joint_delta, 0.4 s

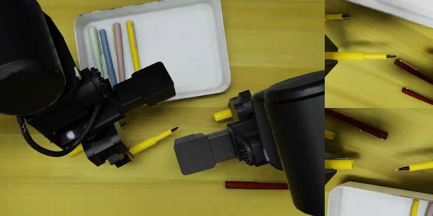R joints -97 -31 131 -128 -57 57 -3, 304 -121 64, 16 6 -98, 94 31 17, 17. L joints -81 36 -107 -105 102 66 1, 231 79 79, -42 -22 -88, -78 -41 47, 12. Camera 300 2 698, 2 2 -100, 0 -100 -2

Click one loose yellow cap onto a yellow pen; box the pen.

R518472516422575534390483 L506463506523532495527488
